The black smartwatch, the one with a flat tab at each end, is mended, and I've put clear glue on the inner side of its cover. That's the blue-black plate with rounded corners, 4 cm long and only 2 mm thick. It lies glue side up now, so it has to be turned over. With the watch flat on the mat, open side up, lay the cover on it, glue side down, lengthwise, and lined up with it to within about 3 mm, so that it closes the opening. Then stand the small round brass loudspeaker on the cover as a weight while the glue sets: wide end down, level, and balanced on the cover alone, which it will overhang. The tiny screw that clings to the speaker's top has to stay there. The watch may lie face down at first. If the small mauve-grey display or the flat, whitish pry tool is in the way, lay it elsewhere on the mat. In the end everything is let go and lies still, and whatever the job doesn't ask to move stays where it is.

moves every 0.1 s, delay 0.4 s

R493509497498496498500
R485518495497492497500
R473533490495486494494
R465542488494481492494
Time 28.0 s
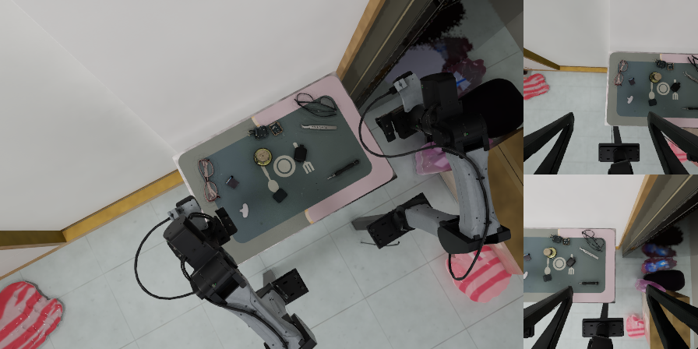C583 R586749321476588541587501550098 L467749253477588540586499551098

R461549485493478490492
R459552486493476489495
R458554485493475488493
R458554485493474487495
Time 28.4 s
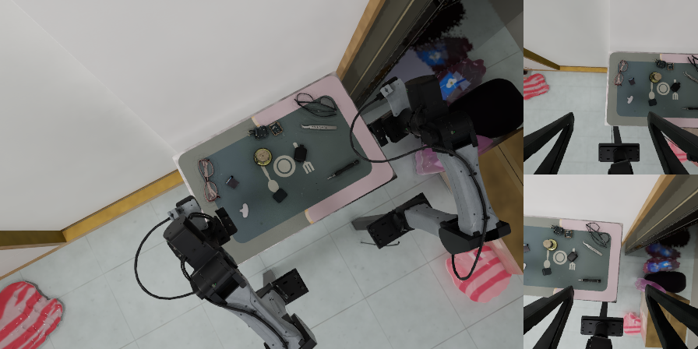C583 R580757318476591533581500559094 L467749253477588540586499551098

R458554485494474487493
R459554485495474487495
R459553485495474488493
R460553485495473488495
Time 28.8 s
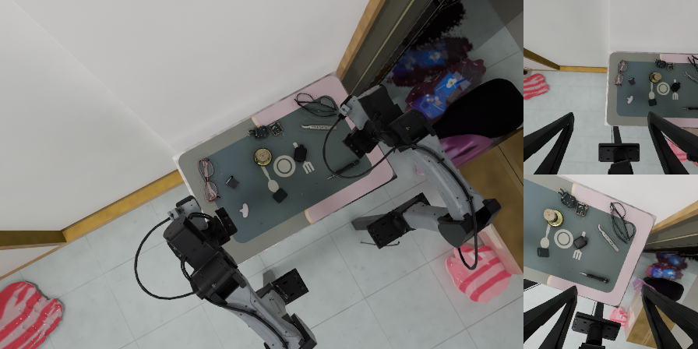C583 R565775313480596518562498578085 L467749253477588540586499551098

R466548490496478490495
R470541495498482493500
R475531503500488497500
R477527507501492499500
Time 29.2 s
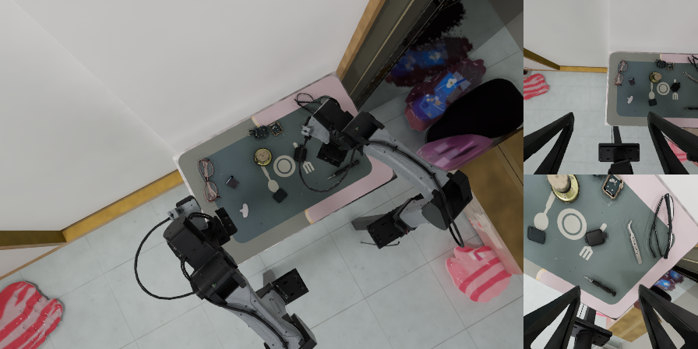C583 R551794307491599505537498593077 L467749253477588540586499551098

R480519509502495501500
R483513509502497502500
R486504507502498502500
R489499505502498502500
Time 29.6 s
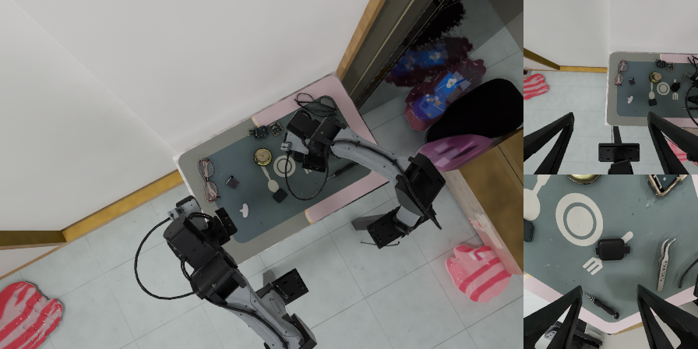C583 R543810304500600499520501598073 L467749253477588540586499551098

R489496505502498502500
R489495505502498503500
R489496505502499503500
R490496504502499503500
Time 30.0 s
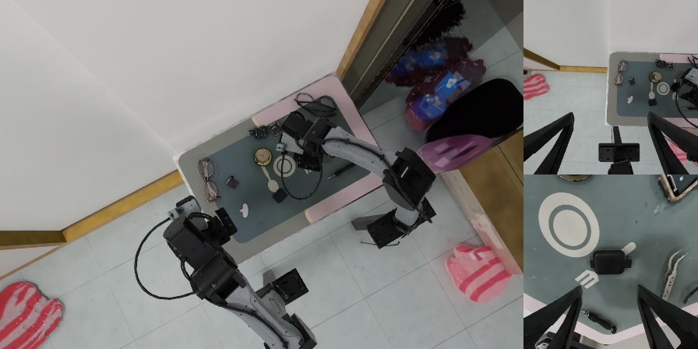C583 R541816306502600499518501598073 L467749253477588540586499551098

R490496504502499503500
R490496504502499502500
R491496504502499502500
R491496504502499502500
R491496504501499502500
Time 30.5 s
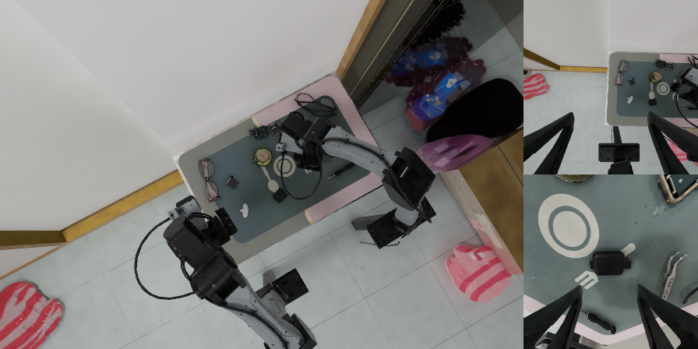C583 R541816306502600499518500598073 L467749253477588540586499551098

R491496504501499503500
R490496504502499503500
R491496504501499502500
R491496504
R487502504
R485506503
R483508503
R485504503
R486502504501501503500
R485502505501501503500
R486501504501501503500
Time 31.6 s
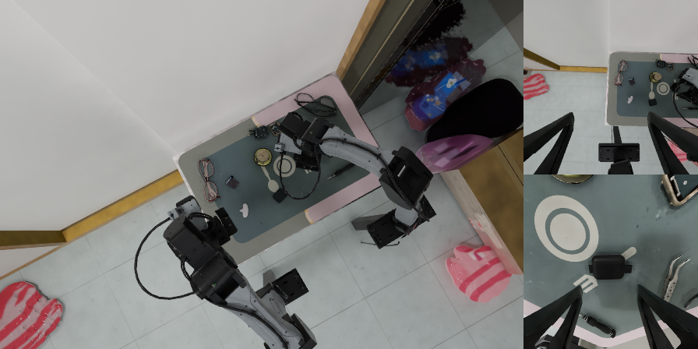C583 R540818306502600499517500599073 L467749253477588540586499551098

R486502504501501503500
R485502504501501503500
R486503504501501503500
R486503504501501503500
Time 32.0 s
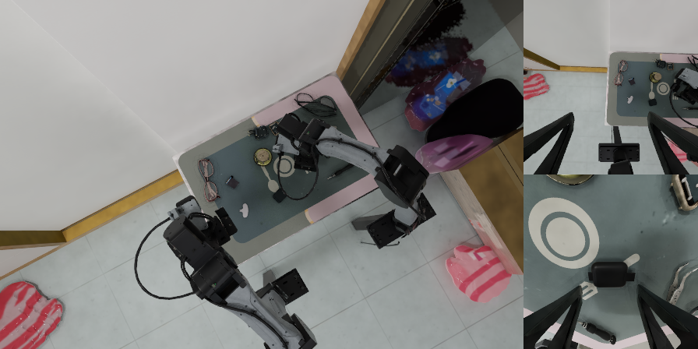C583 R539820306503600499517500599073 L467749253477588540586499551098

R487500504501501503500
R488500503501501503500
R488500503
R489500503
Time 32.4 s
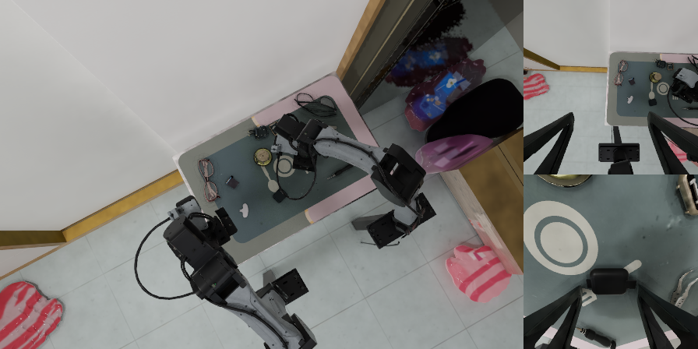C583 R538822306503600499517500599073 L467749253477588540586499551098

R490500502
R489500502
R490500502
R489500502
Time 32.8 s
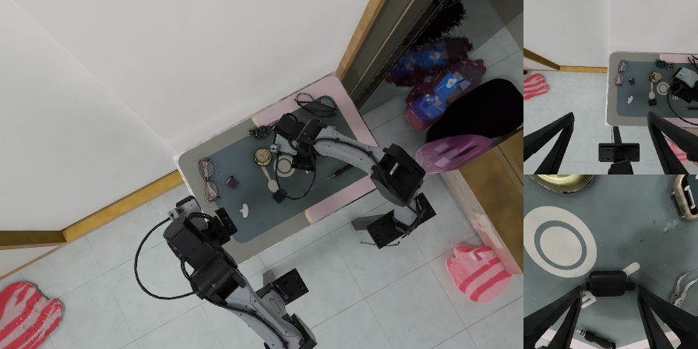C583 R537822307502600500517500599073 L467749253477588540586499551098

R490500502
R490500502
R490500502
R490500502
R490500502
R491499501
R494499500
R496499500
R497500500
R497499500
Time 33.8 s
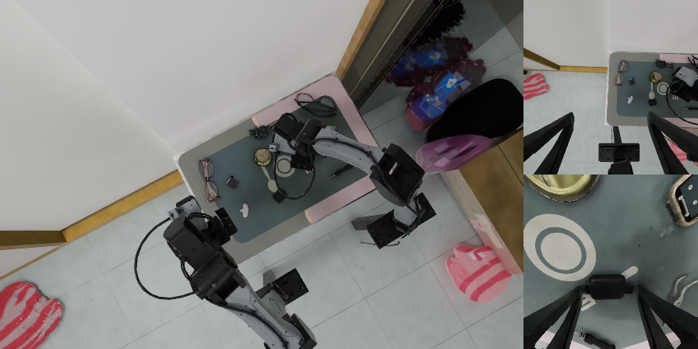C583 R536822307501600501517499598073 L467749253477588540586499551098

R498499500
R498499500
R498499500
R498499500
R498499500
R498499500
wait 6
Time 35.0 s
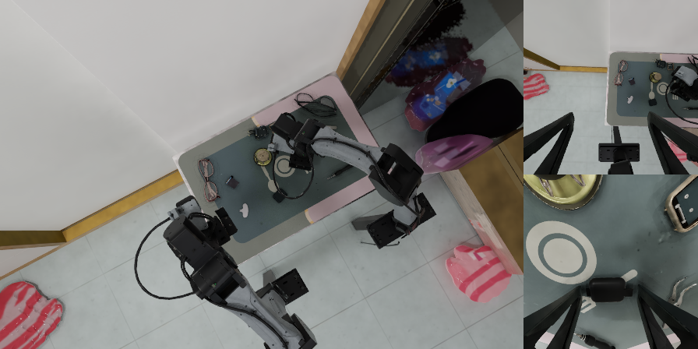C583 R535822307500600500518500598073 L467749253477589540586499551098

R500500500500500500495
R500500500500500500495
R500500500500500500494
R500500500500500500494
R500500500500500500494
R500500500500500500494
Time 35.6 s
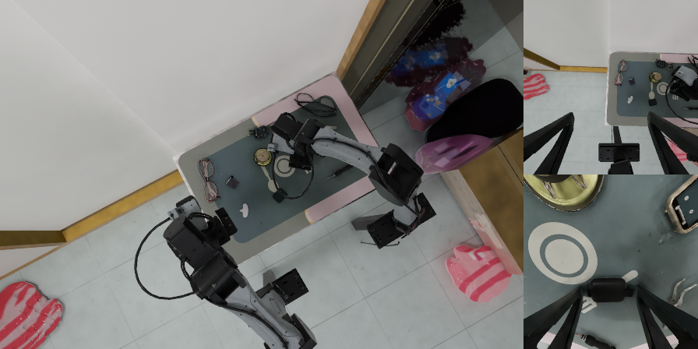C583 R535822307500600500518500598070 L467749253477589540586499551098

R500500500500500500494
R500500500500500500494
R500500500500500500494
R500500500500500500494
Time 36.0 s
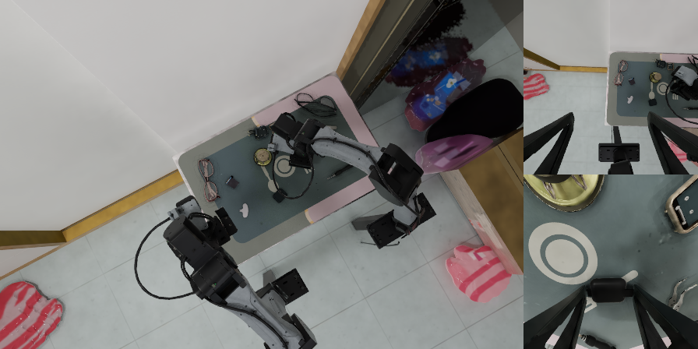C583 R535822307500600500518500598062 L467749253477589540586499551098

R500500500500500500495
R500500500500500500495
R500500500500500500507 L506504505506498497500
L512507509513497494500
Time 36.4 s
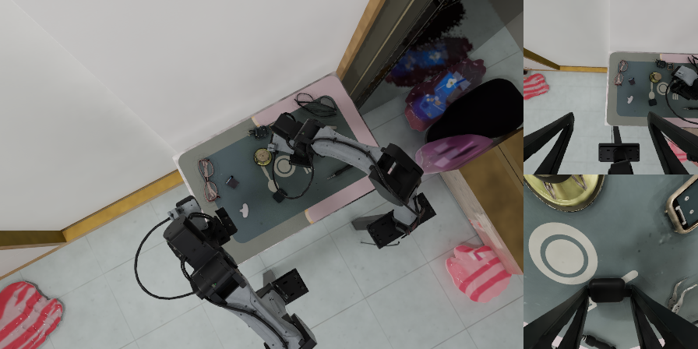C583 R535822307500600500518500598056 L467749253477589540586499551098

R498491502502500502500 L523510515522496488495
R496482503504500505500 L534508519529495483495
R496467502503501508500 L540509521532496477494
R496453501502502510500 L543511523532498473494
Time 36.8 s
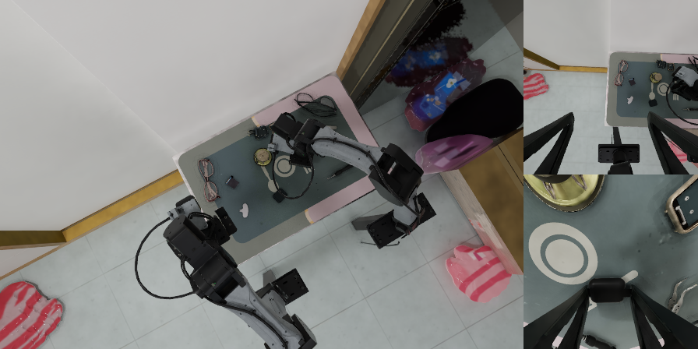C583 R535822307500600500518500598056 L467751254477588541585498552098

R495448497500504520500 L545512524530502469494
R493452494498506529500 L546512523529505466494
R498464490495507534500 L548512523526508464494
R504476483491506533500 L550511522524511463494
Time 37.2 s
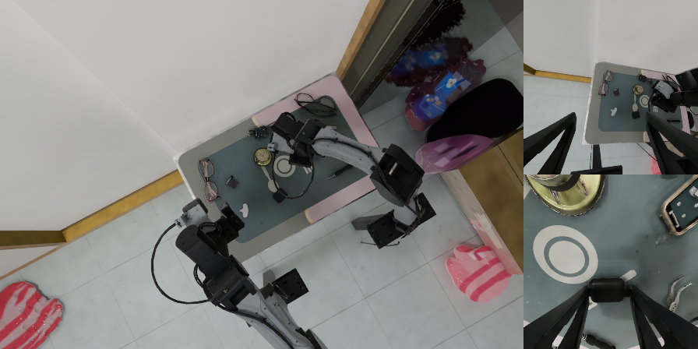C583 R534819307498600500518500598056 L474757259483576563581474553091

R505482479488502533500 L550511521521515462494
R504482477488500534500 L552511520518518462494
R502480476489497535500 L551511517513521462494
R502478473489494535500 L550513515508523463494
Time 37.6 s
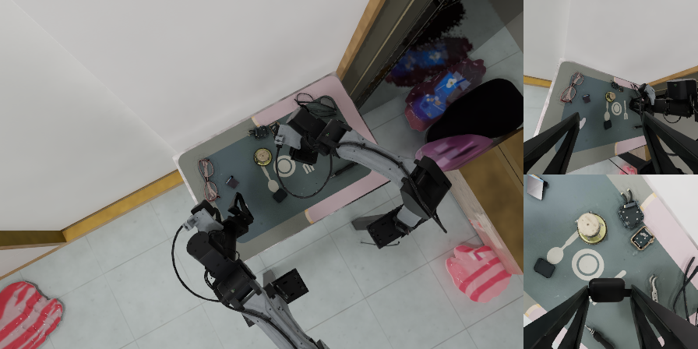C583 R530805308466594504522504597056 L484763267503555583570440538082

R503478472490490534500 L546515512503524465494
R504479472490488534500 L544515510500524468494
R504479471492485533500 L541514508497525471494
R506481470493482530500 L539515507495525473494
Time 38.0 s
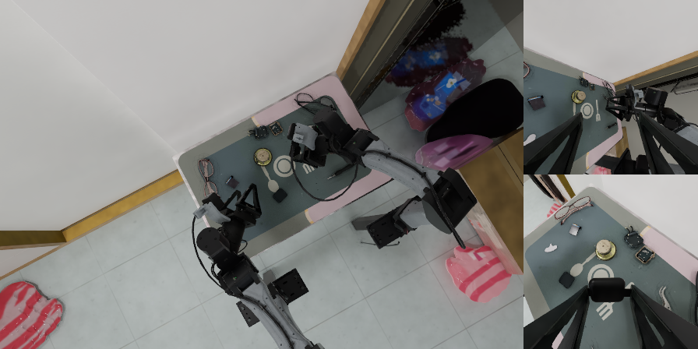C583 R528800305432574501519517597056 L495768276529530591552415511074

R507482470494480527500 L538516507493526475494
R507486471495479523500 L538518506490528477494
R508493471496477519500 L537519506487528479494
R509494473498477516500 L535516506487528482494
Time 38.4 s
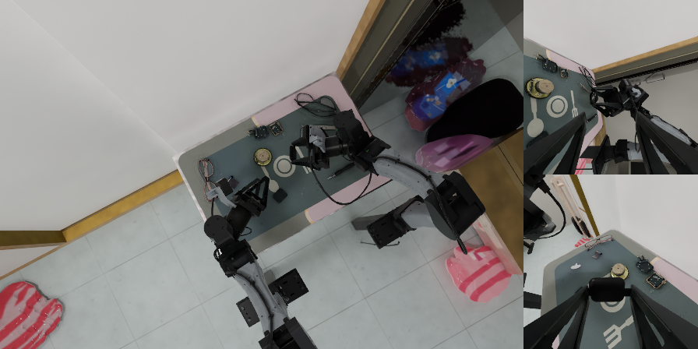C583 R526792302409541492500521598056 L506773283554513583530405495065

R510495475499477512500 L526506506490523487495
R510496477500479509500 L518501504491518491500
R509498483500483506500 L510497501495512495500
R507499488499488502500 L506494500499508498500
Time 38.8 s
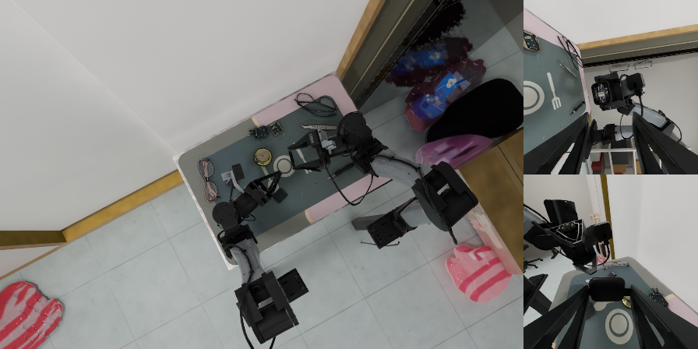C583 R524783296404512473474509596056 L517780287575504566509401495057

R505503494497493499500 L504497500500505499500
R504505498499497500500 L503499500501504500500
R503506500 L503499501501504501500
R502504500 L503498500501504501500
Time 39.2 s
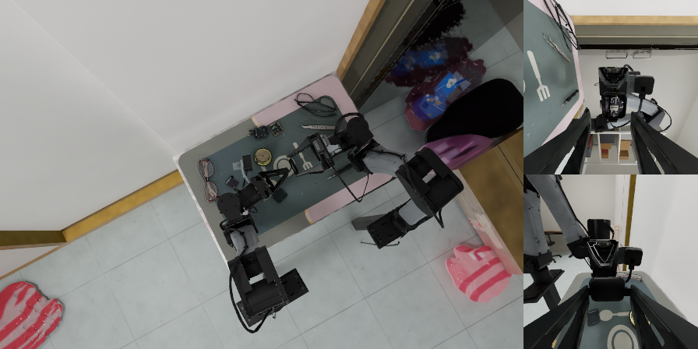C583 R525781291411501454454499589056 L522782288584501554499400502054

R502501501 L502495500503504502500
R502501501 L502492501505504502500
R502501501 L502491501506503502500
R502501501 L502491501505503502500
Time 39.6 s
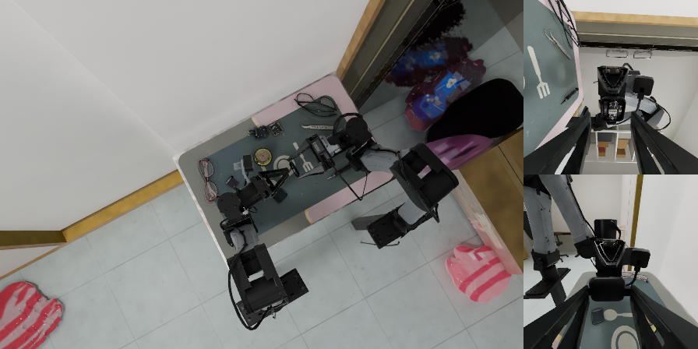C583 R526782289414501450450500586056 L522784288585501553497400506054

R502501501 L502495501502503501500
R502501501 L502496501502503501500
R502501501 L502494501503503501500
R502501501 L502494501503503501500
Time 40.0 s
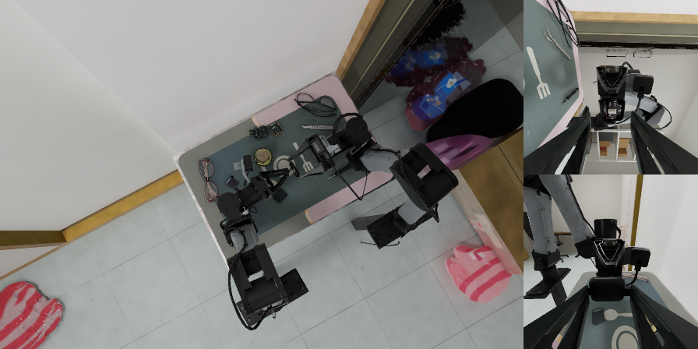C583 R526782289414501450450500586056 L522783288585501553499400503054

R502501501 L502495501503503501500
R502501500 L502496501502503501500
L502496501502503501500
L502496501502503501500
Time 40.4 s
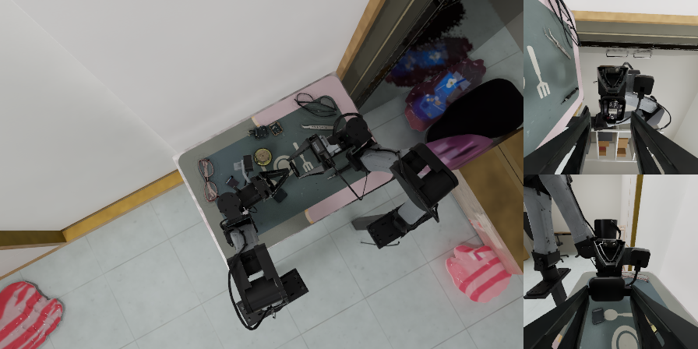C583 R526782289414500450450500586056 L522783288585501553498400504053

L502495501503503501500
L502495501503503501500
L502496501502503501500
L502497501501503501500
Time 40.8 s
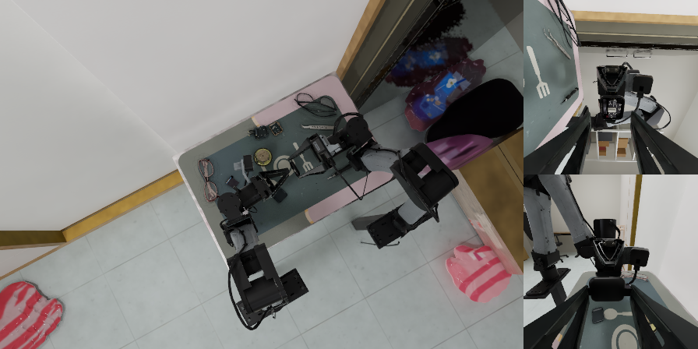C583 R526782290413501450450500587056 L522783288585501553498400504053

L502496501502503501500
L502493501505503502500
L502493501505503502500
L502495501503503501500
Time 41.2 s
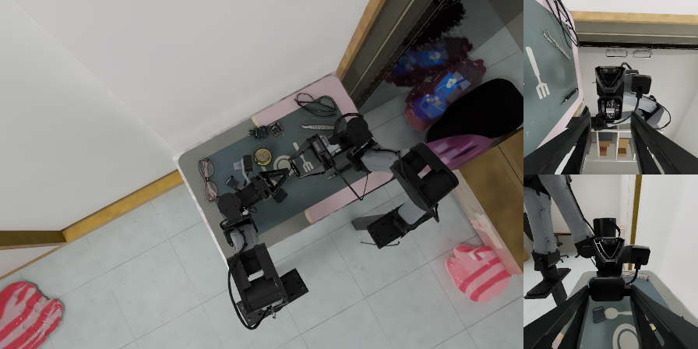C583 R527783289413501450450501587056 L522783288585501553498400505053

L502495501502503501500
L502496501501503501500
L502496501502503501500
L502492501505503502500
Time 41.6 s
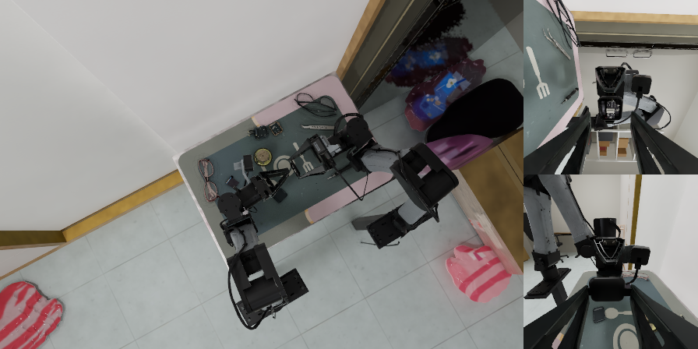C583 R527783289413501450450501587056 L522783288585500553498400503053

L502492501505503502500
L502494501503503501500
L502494501503503501500
L502495501503503501500
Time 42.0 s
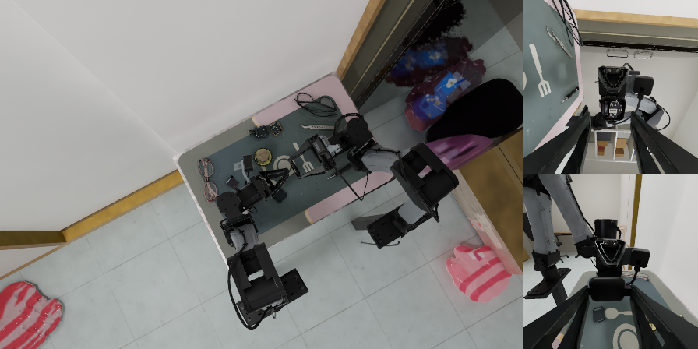C583 R527783289413501450450501587056 L522784288585501553498400506053

L502496501502503501500
L502496501502503501500
L502496501502503501500
L502495501502503501500
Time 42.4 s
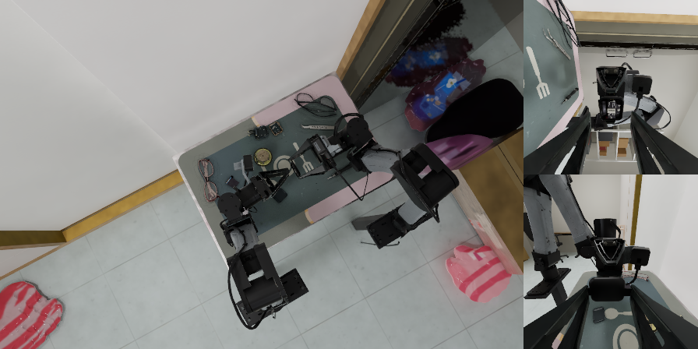C583 R527783289413501450450501587056 L522783288585500553498400504053

L502495501502503501500
L502495501503503501500
L502494501503503502500
L502495501503503501500
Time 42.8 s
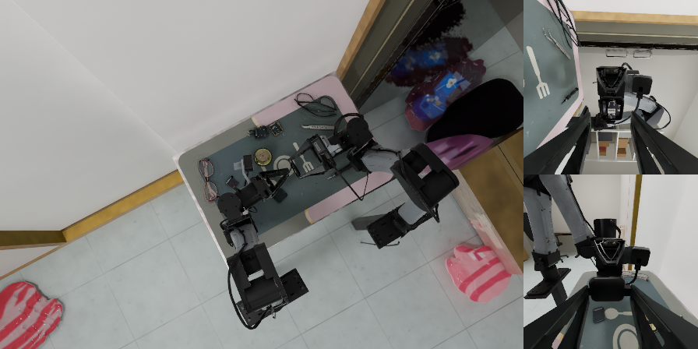C583 R527783289413501450450501587056 L522783288585500553498400504053

L502494501504503502500
L502493501504503502500
L502495501502503501500
L502493501504503502500
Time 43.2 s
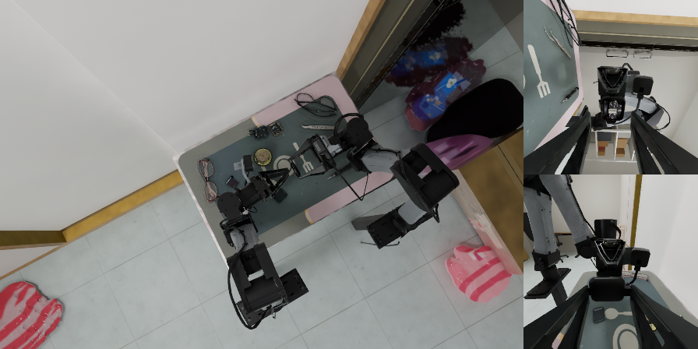C583 R527783289413501450450501587056 L522784288585501553497400505053

L502493501504503502500
L507493503504503502500
L510493505505503502500
L512494506505503502500
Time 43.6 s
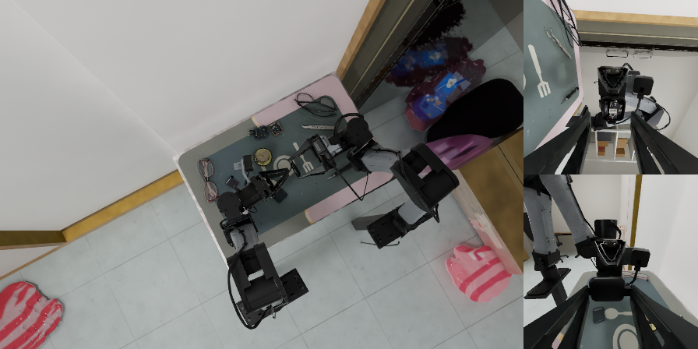C583 R527783289413501450450501587056 L522784288585501553497400506053

L507494506504501502500
L505496508
L505495509
L506494509504500502500
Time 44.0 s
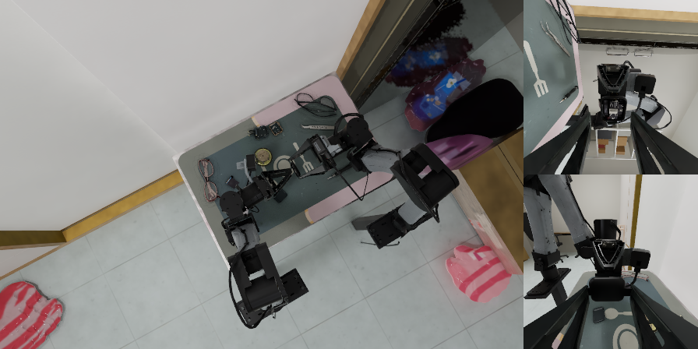C583 R527783289413501450450501587056 L525784288586501551498400505053

L505494510504500501500
L505494510504500501500
L503495509
L501495508
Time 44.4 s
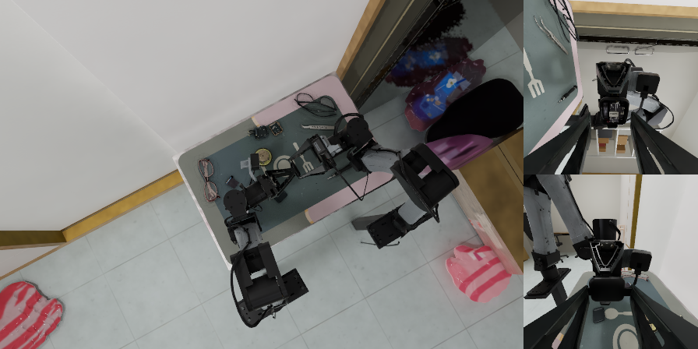C583 R527783289413501450450501587056 L527784288587501550498400505053

L500494507
L500494507503500501500
L500494506503500501500
L500494506503500501500
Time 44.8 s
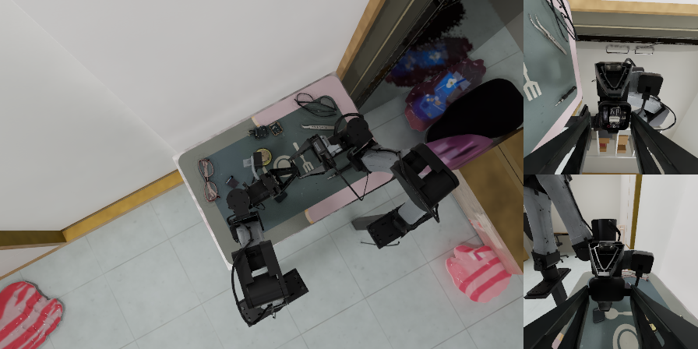C583 R527783289413501450450501587056 L529784289587501550498400504053

L500494506503500501500
L500494506503500501500
L500494505503500501500
L500495504
L500497503
L500498502
L500498502
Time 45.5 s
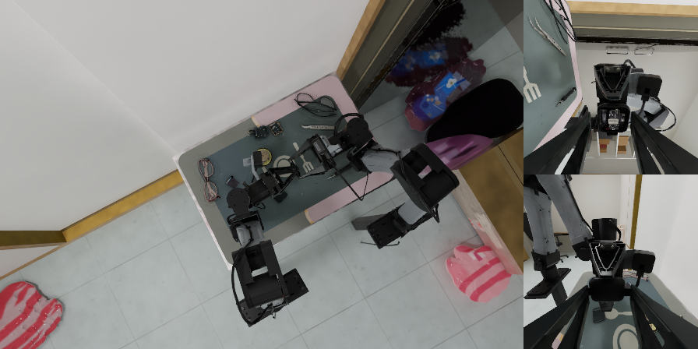C583 R527783289413501450450501587056 L528783290587500550498400504053

L500498502
L500498502
L500498502
L500498502
L500498502
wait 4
L500500500500500500495
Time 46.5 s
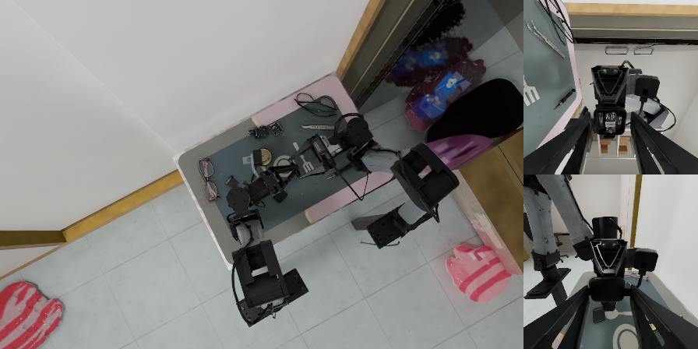C583 R527783289413501450450501587056 L528783291586500550499400502053

L500500500500500500495
L500500500500500500494
L500500500500500500494
L500500500500500500494
L500500500500500500494
L500500500500500500494
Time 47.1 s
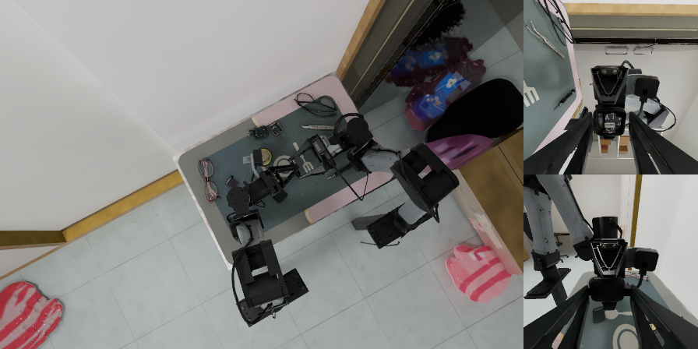C583 R527783289413501450450501587056 L528782291587500550499400502048

L500500500500500500494
L500500500500500500494
L500499500500500500494
L500499500500500500495
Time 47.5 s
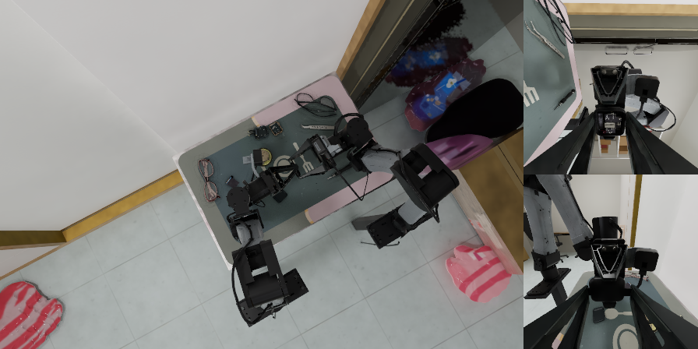C583 R527783289413501450450501587056 L528783291587500550499400502040

L500499500500500500495
L500499500500500500507
hold
hold
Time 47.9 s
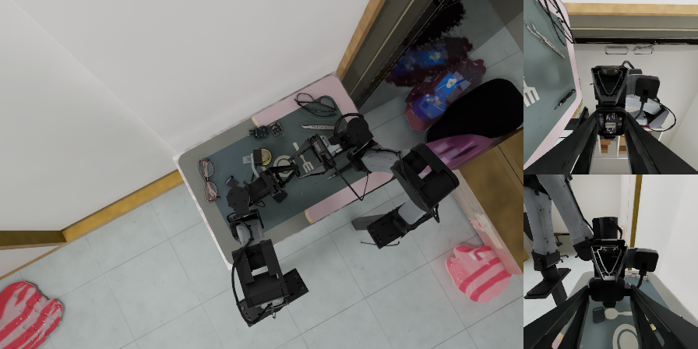C583 R527783289413501450450501587056 L528783291587500550499400502037

hold
R500500500500500500520
R500500500500500500520
R500500500500500500511
hold
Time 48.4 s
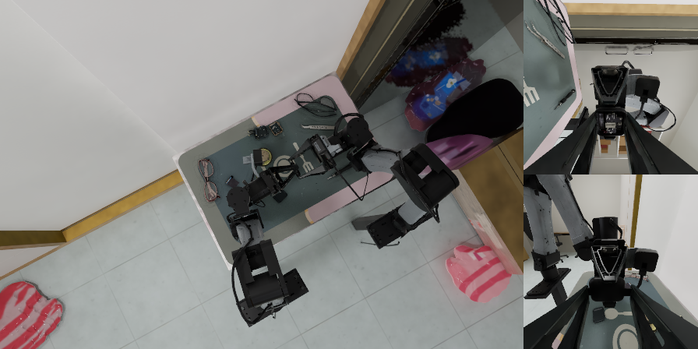C583 R527783289413501450450501587056 L528783291587500550499400502037

hold
hold
R510500506499501500500
R519500512
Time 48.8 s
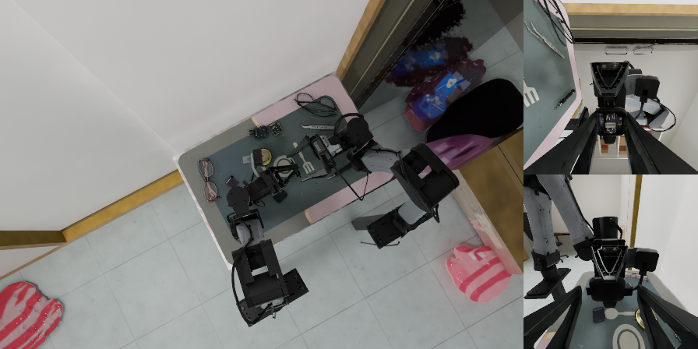C583 R527783289413501450450501587075 L528783291587500550499400502037

R528497516494510495500 L496501497500499501500
R532495514489517491500 L491502495500497502500
R531487512493522492500 L493504498500493506500
R526484516498524493500 L496507501501488510500
R523488518498525492500 L499509504503487517500
R523490519499524491500 L500513506502486521500
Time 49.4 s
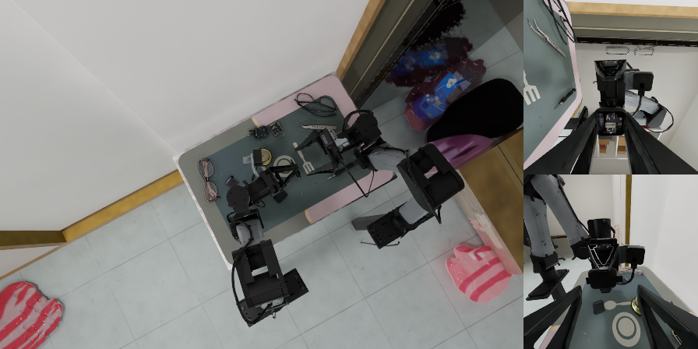C583 R533783294409502458458510590075 L528783291587501550498400505037

R523492520499524489500 L501514507503489526500
R523492521500524487500 L499511511503492530500
R524486524502524486500 L497509514503495534500
R525479528504525485500 L496506516503499538500
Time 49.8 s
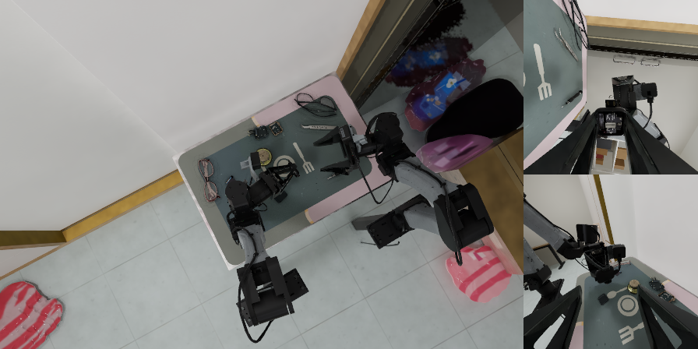C583 R543777297402509481484524596075 L528787291580513558504401516037

R528477530504525482500 L495507515501503540500
R531478530502526479500 L494508516500507541500
R533479531502526477500 L493509516500511540500
R535479531501525475500 L493514515497513539500
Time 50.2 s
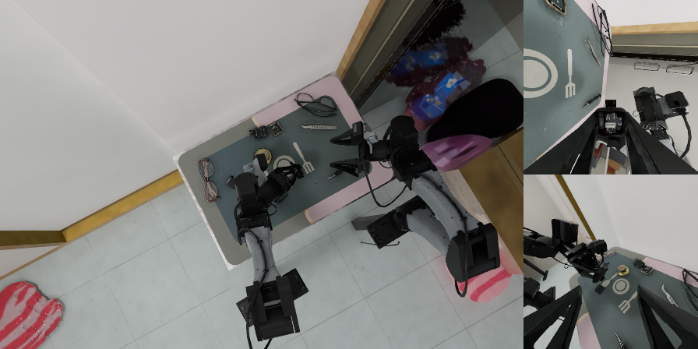C583 R552777301403525504513536592075 L530793292571539559527408528037

R537480531500524473500 L493519513494516538500
R538480532499524472500 L493519512493518536500
R539483532498522470500 L493517513494521535500
R540484530497522469500 L493517512493522533500
